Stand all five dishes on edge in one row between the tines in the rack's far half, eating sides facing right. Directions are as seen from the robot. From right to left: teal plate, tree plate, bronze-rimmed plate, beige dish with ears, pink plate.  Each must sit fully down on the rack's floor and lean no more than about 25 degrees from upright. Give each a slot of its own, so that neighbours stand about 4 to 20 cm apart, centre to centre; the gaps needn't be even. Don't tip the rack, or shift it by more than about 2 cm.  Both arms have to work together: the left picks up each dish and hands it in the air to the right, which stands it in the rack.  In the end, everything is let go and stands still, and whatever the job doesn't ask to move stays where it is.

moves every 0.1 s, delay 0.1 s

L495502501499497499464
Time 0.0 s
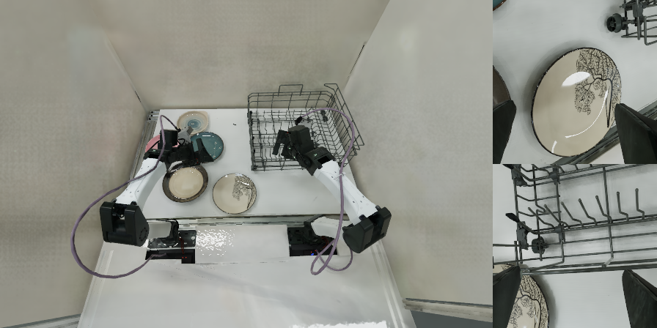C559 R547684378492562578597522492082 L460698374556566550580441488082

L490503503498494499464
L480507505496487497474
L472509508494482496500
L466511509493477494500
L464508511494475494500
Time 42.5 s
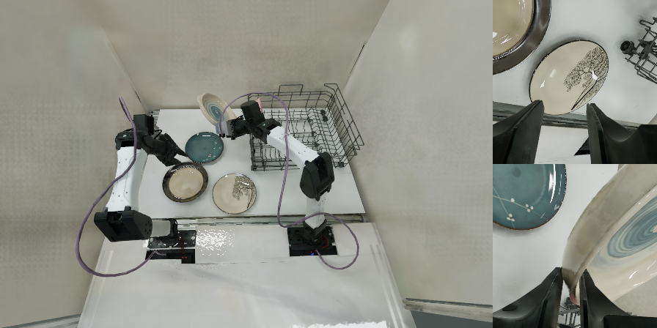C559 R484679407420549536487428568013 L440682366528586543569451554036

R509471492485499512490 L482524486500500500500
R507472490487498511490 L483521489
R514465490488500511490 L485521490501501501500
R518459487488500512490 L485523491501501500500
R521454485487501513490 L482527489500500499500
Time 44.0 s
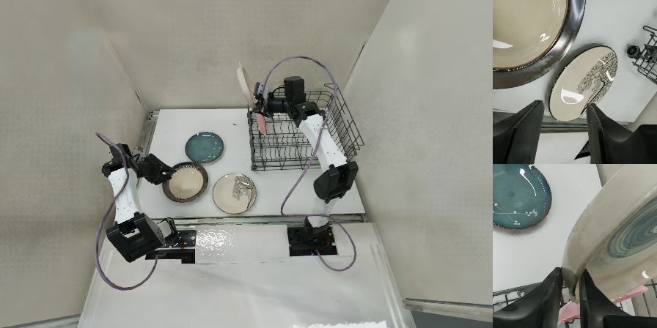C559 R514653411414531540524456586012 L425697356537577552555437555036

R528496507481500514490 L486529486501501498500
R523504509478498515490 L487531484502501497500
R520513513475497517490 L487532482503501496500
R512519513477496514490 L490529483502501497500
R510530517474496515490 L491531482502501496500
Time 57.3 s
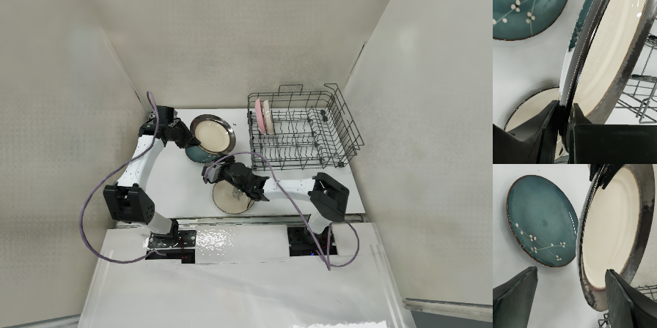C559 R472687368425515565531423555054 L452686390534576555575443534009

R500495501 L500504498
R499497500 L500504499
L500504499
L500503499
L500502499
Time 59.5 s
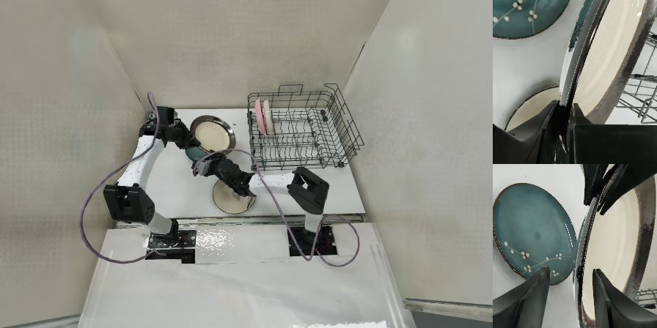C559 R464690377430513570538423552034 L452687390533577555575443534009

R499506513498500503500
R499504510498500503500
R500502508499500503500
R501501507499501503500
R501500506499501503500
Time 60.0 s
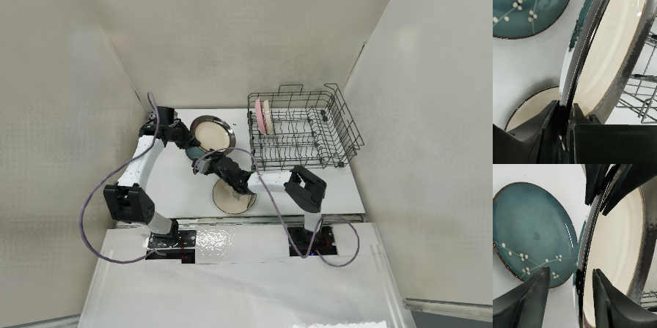C559 R463692379430513570538423552034 L452687390533577555575443534009

R501501506
R501501505
R501501505
R501501503
hold
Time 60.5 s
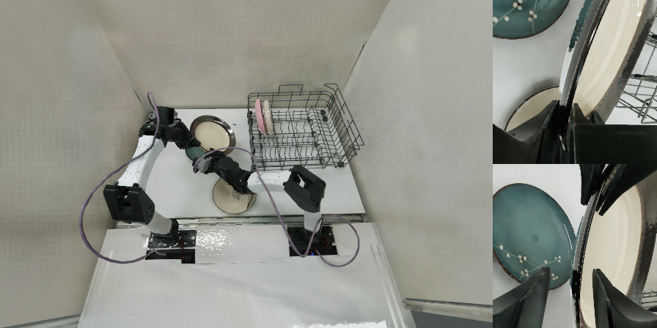C559 R463692381430512571539424552034 L452687390533577555575443534009

hold
hold
hold
hold
R500500500500499499466
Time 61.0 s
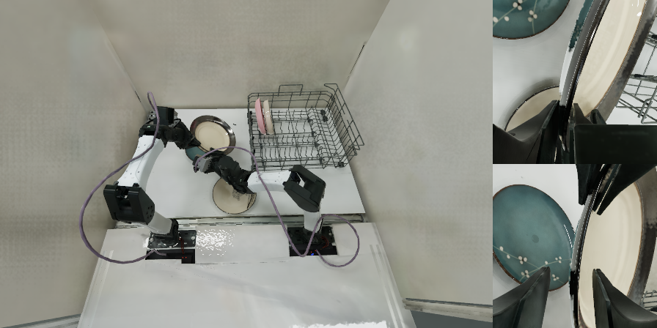C559 R463692381430511571540425552034 L452687390533577555575443534009

R500500500500499499466
R500500500500500499479
R500501499500500499492
R501501499500500499492
R501501500500500499492
L501499500500500499525
L501499500500500499525
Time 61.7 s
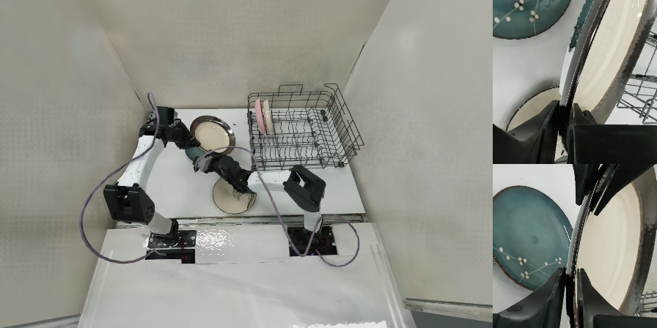C559 R463692381430511570541425552009 L452687390533577554575444534010

L501499500500500499523
R500493500 L498505497497500501500
R499489500504500502492 L498506496497501502500
R498488500504499502492 L497507495496501502500
R499488500504499502492 L497507495496501502500
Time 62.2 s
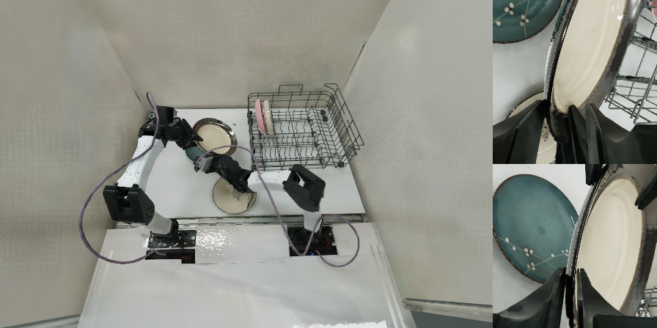C559 R464695382431516571539426555008 L453685391535574557573441533034

R498488500504499502492 L494499491496501502500
R499488500504499502492 L490492486496501502500
R499489500503500503492 L486482481497501502500
R499490500503500503492 L483475477497500502500
R501482506502500503492 L485476471498502500500
R503474513501501503492 L487483467496503500500
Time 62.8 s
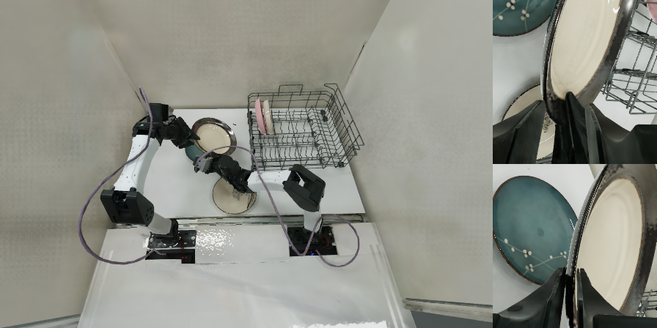C559 R464695381430516570537425554008 L450678388535574558573440532034

R506462521501501504492 L492499465494505499500
R509450527500501505492 L497508468492506498500
R512439532501502506492 L500513472492507497500
R516430531501503508492 L501520474492507497500
R518425526501503508492 L501526475491507497500
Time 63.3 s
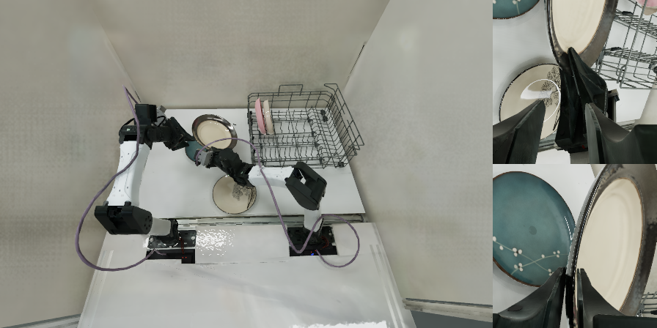C559 R465692388430520569535425557008 L448671379542570558572436527034

R520421522501502508492 L501528476491507497500
R516430514502501509492 L500524482492505498500
R512441507502501509492 L499520487493503500500
R516443507501501509492 L500521488493504499500
R521440511499502508492 L501525486493505499500
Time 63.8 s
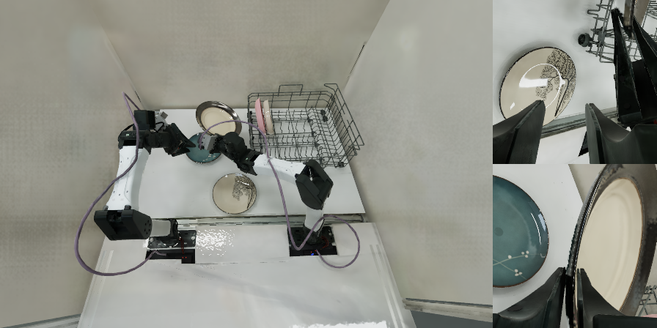C559 R470680396431519570537426556008 L449674375548569554570433524034

R527430515499503509492 L501530484492506498500
R524429512501503511492 L500525488493505498500
R521434508503504511492 L499519492495503499500
R523434504502504512492 L500520493496504499500
R527433505500504511492 L501526491495505498500
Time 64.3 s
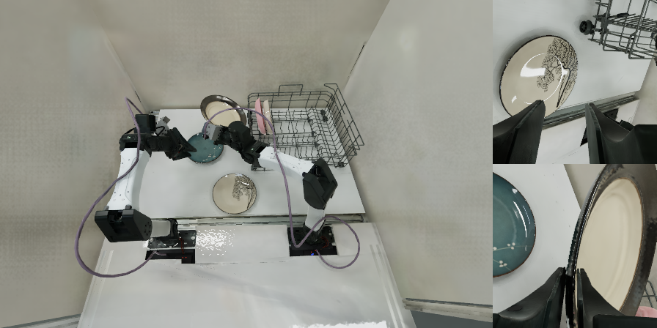C559 R476673401432522570537428559008 L450677372552569549569431523034

R533428507498504511492 L501531488494506497500
R529432506500504511492 L500527490494504498500
R525438504502505511492 L499520493496503499500
R529439500501505512492 L500519493497504499500
R534440499498506512492 L501524491496505498500
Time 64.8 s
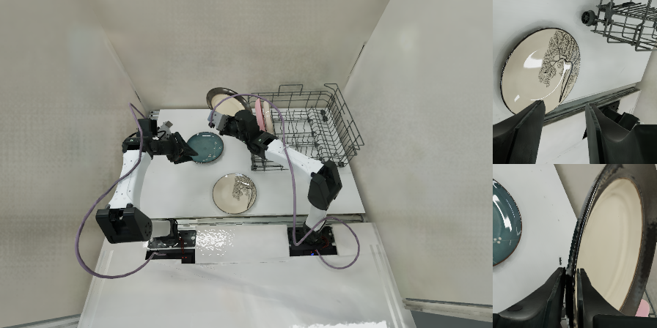C559 R482664404434523571540431560008 L451682370557568546568430521034

R541435500496507512492 L501531488494506497500
R536436500498506512492 L501528490494505498500
R529441499501506512492 L500521492495503499500
R532444496499507513492 L500522493496504498500
R538448495495508513492 L501528491495505497500
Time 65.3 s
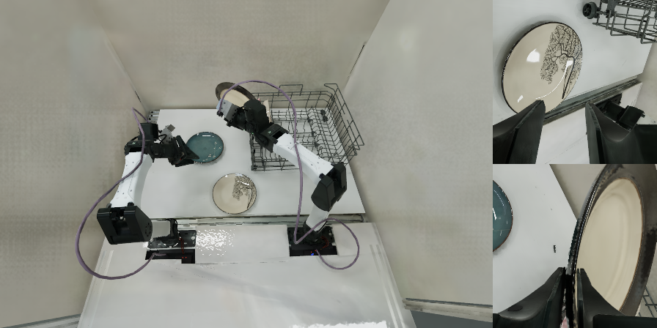C559 R491657406437526573546436562008 L452686368561567543567428518034

R545447495492510514492 L502533488494505496500
R554447498491514516492 L503536486494506496500
R561448499489517517492 L503537486494507495500
R549454495492514515492 L502531488495506496500
R546461495490514516492 L503532488495506495500
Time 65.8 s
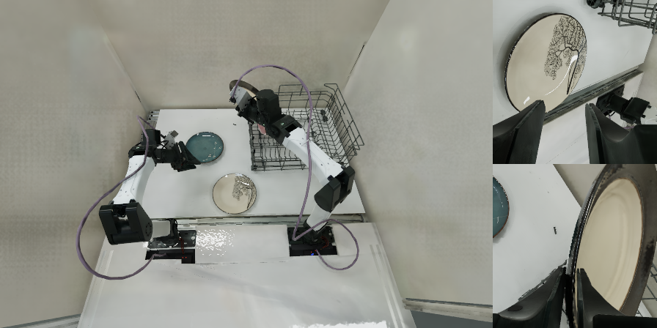C559 R505651408444531577558448563008 L453694366566564539564425516034

R545469496489514517492 L504535487495507494500
R536473495491511515492 L503532487494506495500
R539474498490512517492 L503534486493506495500
R544474502490513518492 L503532485494506495500
R537472500492511517492 L503530485494506495500
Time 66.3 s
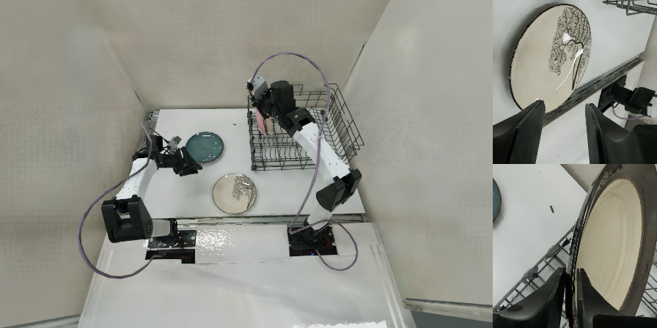C559 R518649410451537579571464560008 L454701364571561535561422512034

R539474505492512519492 L504533483493506495500
R537479508490512520492 L505534482494507494500
R528483506491509518492 L504530483494506495500
R527488511490509520492 L505532481493506494500
R528495517489509522492 L505532481494506493500
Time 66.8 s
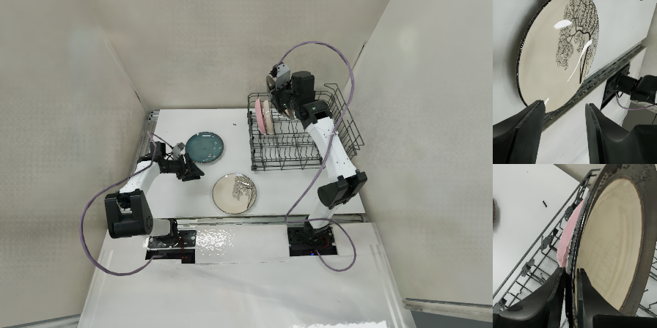C559 R533644414457537582583481552008 L455709361576558529558419509034

R521498514490507519492 L505528482494505494500
R523500519490508522492 L505531480493506493500
R523499521491508524492 L506530480494507493500
R516493516494506522492 L505527481494506494500
R515491521496506524492 L506529478493506494500
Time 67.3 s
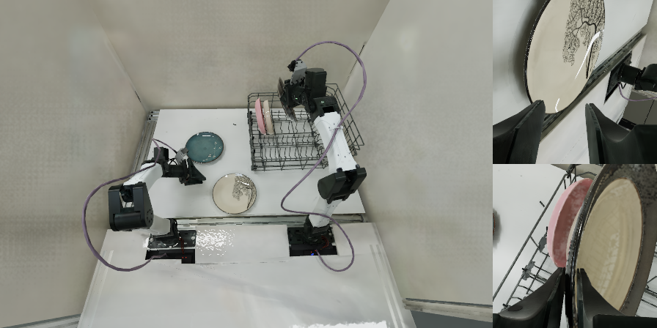C559 R545650421459540582590503543008 L457716358581553524553416507034

R517489525497506525492 L507528478495506493500
R513485523500505523492 L506525479494505494500
R512487524500504523492 L506525478493505494500
R511487521500504522492 L506521480494505494500
R508486519501503522492 L506521479494505494500
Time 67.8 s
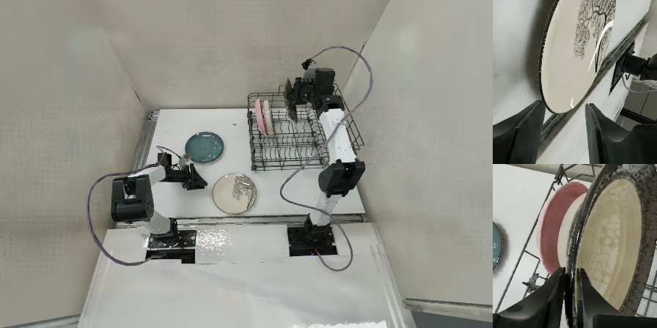C559 R553654430459538583591522535008 L458723355584550520550413505034

R506488517500502520492 L506521478493505494500
R503488512500502516492 L505516480493504495500
R502491510500501515492 L505515480494503495500
R501492508499501514492 L505514479493503495500
R502491507500501514492 L505515478493503495500
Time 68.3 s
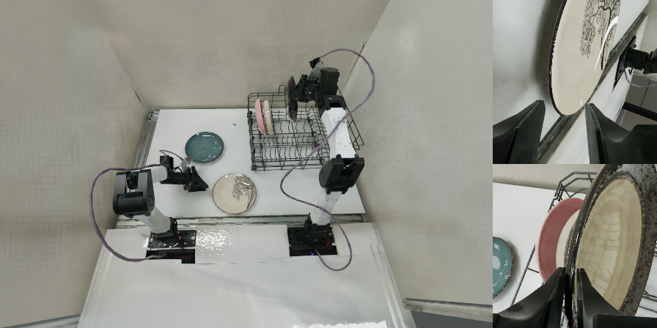C559 R556654435457533584589533532008 L459727354587547517547412502034

R503494508499501513492 L505515478492503496500
R504497508499501513492 L505515478492503496500
R503500508498501513492 L506514478492504496500
R502500507497501512492 L506513478492503496500
R501498504497501511492 L505511479492503496500
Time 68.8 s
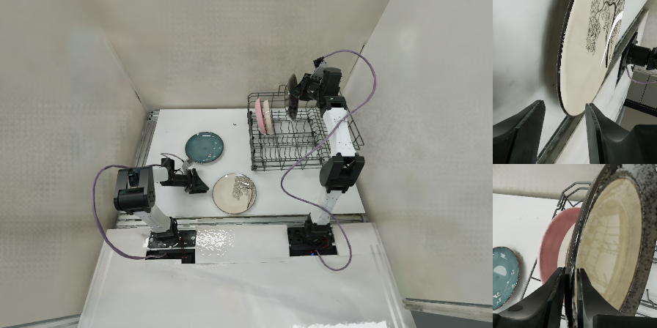C559 R558654438456530585587539531008 L459730353588545516545411501034

R499495502498500510492 L505508479492502496500
R499492500499500509492 L505507480492502497500
R499491500499500508492 L504507480491502497500
R499492500499500508492 L504507480491502497500
R499493500499500507492 L504505482491502497500
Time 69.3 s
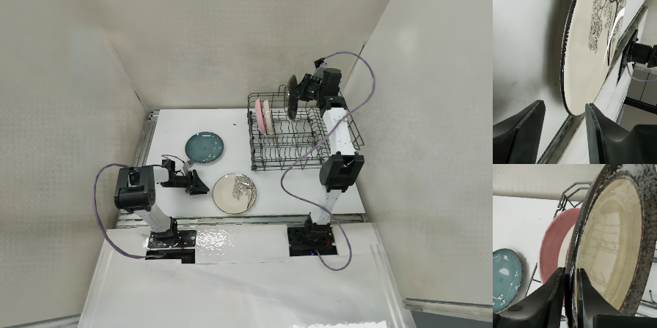C559 R558655439456529585586542530008 L460732351589544515544410501034

R499494500499500506492 L503503487493501498500
R498495500500500504492 L502500492496501499500
R498497500 L501499497
R499498500
hold
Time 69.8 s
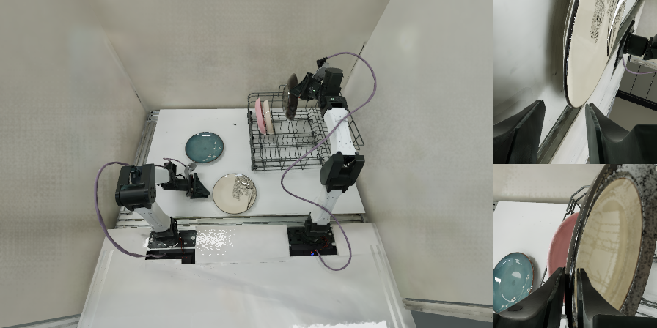C559 R558654439454527584583547530008 L461733347590543511542410506034

hold
hold
L499500502
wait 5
R501506503501499500492 L505502501500501500500
R501513506502498501492 L510505500499503499500
R502521509503496502492 L513506500498503499500
R502530510503495502492 L514506501
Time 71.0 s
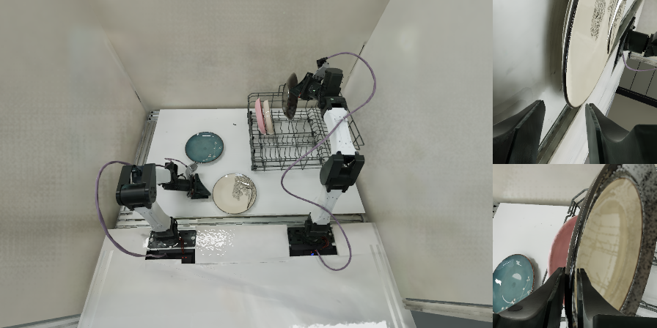C559 R558654439453525585582547531008 L462733346590543508542410506034

R504533507502496502492 L512504503
R505532505502497502492 L512503504
R504530503 L511503502
R505528502 L511502502
R503526501503499500492 L511502503
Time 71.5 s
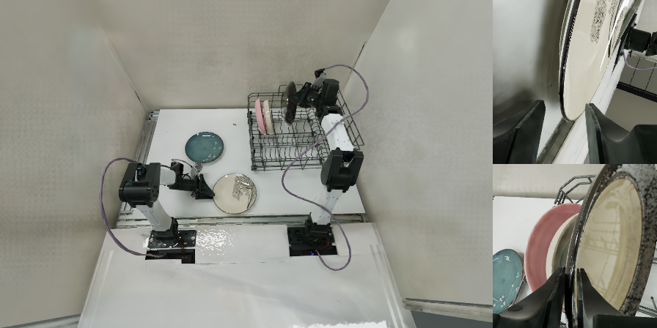C559 R560668441451525583581549533008 L467735347590542505542409506034

R502524500503499499492 L512503503
R501516499502499499492 L508502503
R499514499502499497492 L507502503
R497514498502499496492 L506503503
R496517498502499495492 L506503502
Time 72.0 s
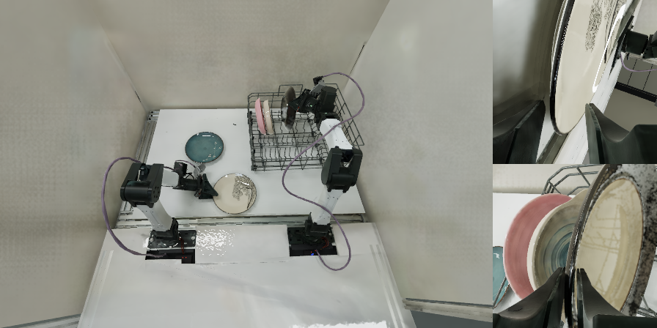C559 R561675442451524584581548534008 L470735347591541505541409506034

R498517498501499495492 L505504502
R497515499500500495492 L504504502
R496512499501500495492 L504504502500498502500
R495513500501500494492 L504505501499498502500
R494515499501500494492 L504505501500498503500
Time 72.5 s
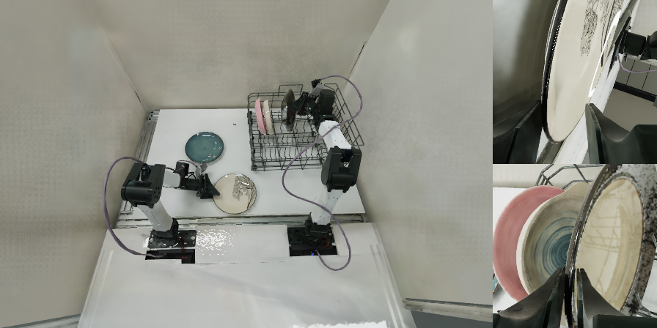C559 R561679442451525583582545535008 L472735347591540505540409506034

R494516499500500493492 L504506501500498503500
R495514499500500495492 L503507501499497503500
R496512499500500496492 L501506502500497503500
R497511499499500497492 L499506502500497503500
R498510499 L499506502500497503500
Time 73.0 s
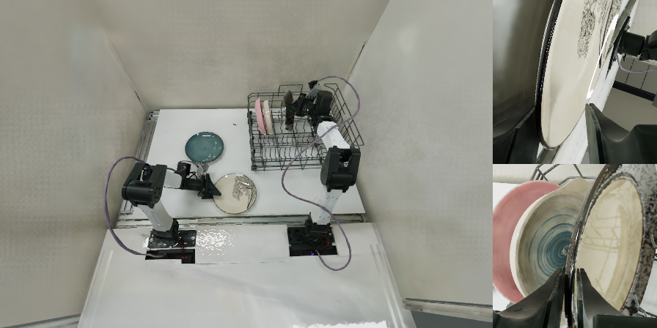C559 R560681442452526584584541535008 L474735347591540505540408506034

R497509499 L499506502500498503500
R497509499 L499506502500498503500
R497508498 L499505502500498503500
R498507498 L499504501
R499504499 L500503500
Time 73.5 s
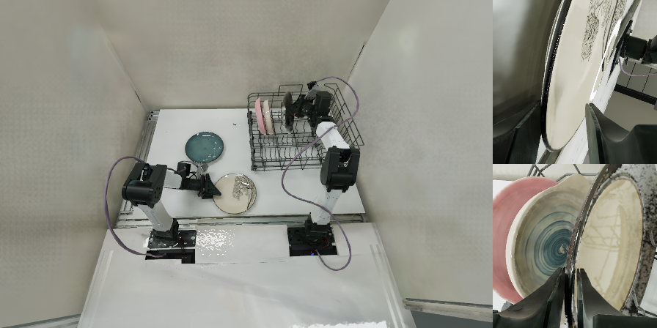C559 R559683442452528583585540535008 L474736348591542506541409507034

hold
hold
hold
hold
R500500500500500500519 L500500500500500500466
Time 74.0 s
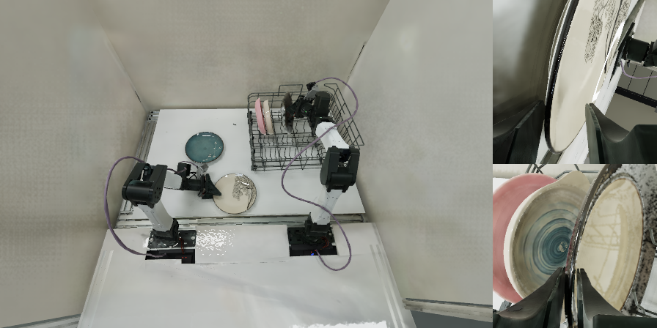C559 R559684441453528583585539535008 L474736348590543507542410507034

R500500500500500500519 L500500500500500500466
R500500499500500500517 L500499500500500500479
R501509496495501500500 L500498499500501499495
R502515494492501500500 L500498499500501499495
R502515494492501500500 L500498499500501499495
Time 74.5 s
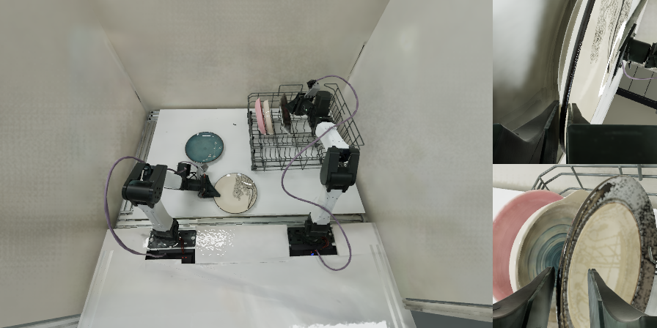C559 R558680443452522585585536539026 L474737348590543507543410507006

R502515493492501500500
R507507490492501500500 L500495499501501496495
R512498487493501500500 L501491498501502492495
R518483482496501500500 L501483497502504485495
R522468480 L502476496502505478495
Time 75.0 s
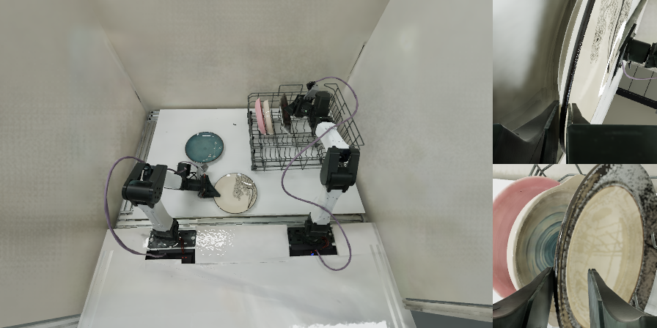C559 R559683441452527583585539536026 L474737348590543507542410507006

R508464474504498496500 L501462496503505479495
R491468470507496493500 L501447497503505481495
R475479468508494491500 L502436499504505483495
R465495466507493489528 L497435499505502487495
R463507468507493488528 L492441500505500489495
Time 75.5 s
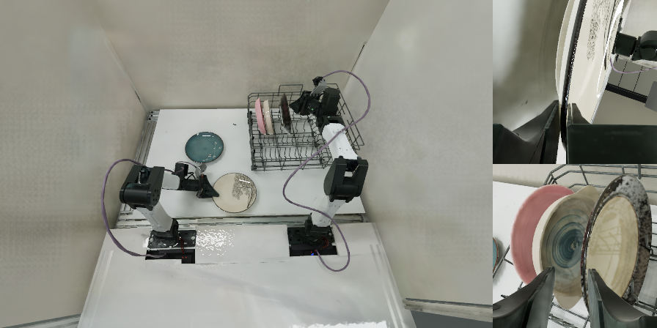C559 R559668431452523585586530541030 L473731347592537507537407507006

R465510471508495487521 L486449498503497492495
R477508481507497490500 L490460498502499493495
R479503481509498489500 L490464505502497496495
R478502479511498489500 L489466513503496499495
R473506472512497488500 L484466521504493502495
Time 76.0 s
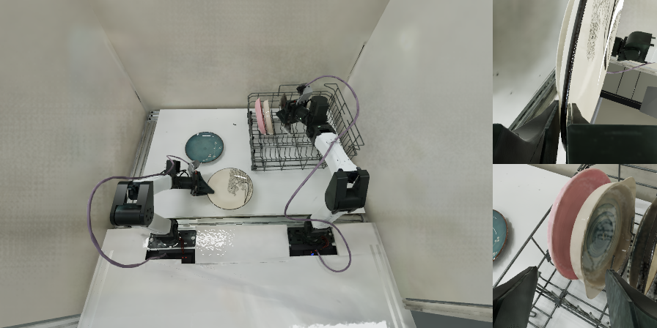C559 R546669421448522582585515550054 L468721346591539512538408509006

R477505478509497491500 L487469520506494501495
R479503480511498490500 L489466525506493502495
R480504481512499490500 L491464529505493503495
R474511474512498488500 L489458537505491505495
R479509479509498491500 L492460533506492503495
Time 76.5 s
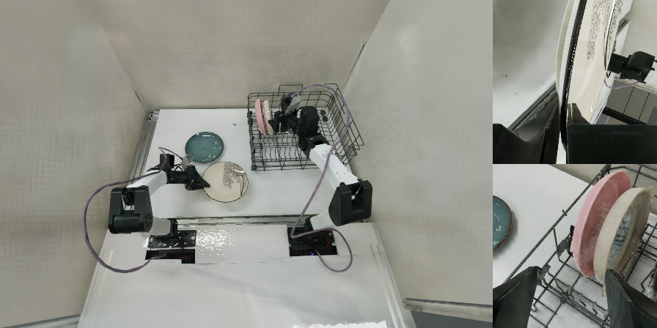C559 R535669410446519582583498556054 L463716353585547521546412511006

R480506481510499491500 L491459533506491502495
R480507482511500491500 L492459532505490503495
R473512476512499489500 L491454538505488504495
R477511480509498491500 L493456535507490502495
R479509483510499491500 L495456536507490502495
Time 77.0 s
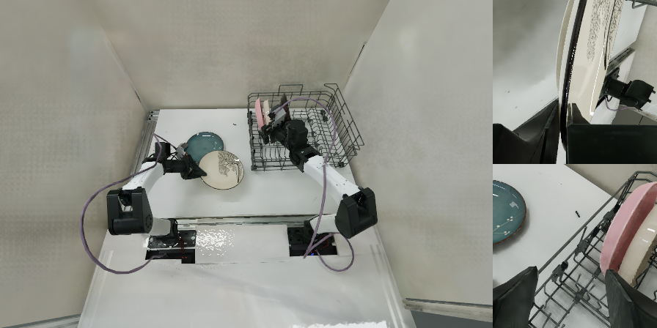C559 R523671399442515580577481560054 L459708364577556531555417514006

R479508485511501491500 L495458534506489503495
R472512480512500489500 L494455539507488505495
R475512483509499491500 L496459536508490503495
R478511485510500491500 L498460536508490504495
R479511486510501491500 L499463536507489504495
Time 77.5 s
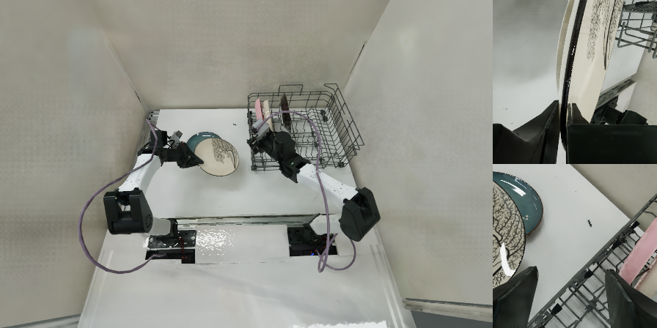C559 R511672390438512578571465562054 L456700374566562542561423519006

R473514481511501490500 L498460541508488506495
R475514483508499492500 L498461538510490504495
R478517485509500491500 L497461536511491503495
R478521487509501490500 L497463533511491503495
R472527481510500488500 L499462534510491503495
